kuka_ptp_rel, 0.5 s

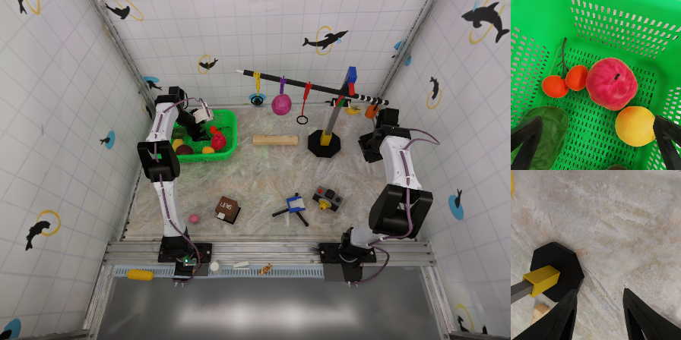R joints -14 87 74 -53 0 60, 347 -392 167, 41 -11 -91, -89 -29 -36, 37. L joints 2 133 126 -71 27 71, 501 258 122, 22 -44 -87, -93 -36 -6, 91. Camera -177 1 945, 50 4 -87, 1 -100 -4

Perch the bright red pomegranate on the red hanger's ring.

R: GRIP(35.9)
L: PTP_REL {A1 -0.08, A2 -0.04, A3 0.05, A4 -0.02, A5 -0.16, A6 -0.12}
L: GRIP(91.6)
